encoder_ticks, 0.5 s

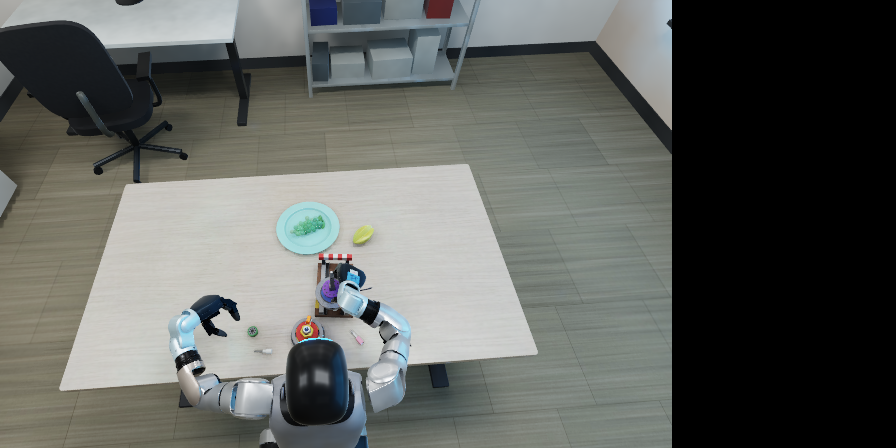R joints -63 -33 48 -8 30 86 -33, 341 -52 131, 9 75 -66, 99 -16 -4, 73, tips -58 39 111, -57 124 119, -62 49 36. L joints -20 49 17 30 5 -36 -58, 240 263 143, -35 -47 -81, 82 -57 -3, 42, tips 4 55 125, 4 107 131, 42 42 54. Camera -154 -32 1215, 56 -3 -83, -7 -100 -1
1331,1678,2593,1956,2384,3031,1668,73,-58,39,111,-57,124,119,-62,49,36,1817,2606,2246,2390,2105,1642,1384,42,4,55,125,4,107,131,42,42,54

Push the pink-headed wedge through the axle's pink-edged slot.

1309,1575,2565,1865,2425,3058,1726,79,-58,39,112,-57,124,119,-62,49,36,1817,2606,2246,2390,2105,1642,1384,48,4,56,125,4,106,131,42,42,54
